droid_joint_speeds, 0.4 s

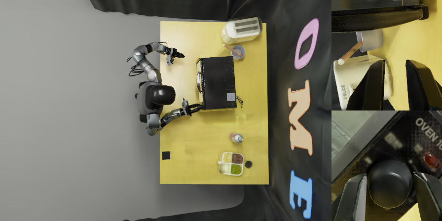R joints -11 -18 36 -21 -33 15 -16, 301 -35 146, 94 34 10, 18 -70 69, 33. L joints 47 53 36 -7 36 -38 8, 181 314 115, 91 -19 -38, -37 8 -93, 14. Camera 32 -99 1988, 2 2 -100, 100 4 2

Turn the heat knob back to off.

[-0.35, -0.30, 0.62, -0.07, -1.65, 0.89, 1.08, 0.64, 0.00, 0.00, 0.00, 0.00, 0.00, 0.00, 0.00, 0.81]
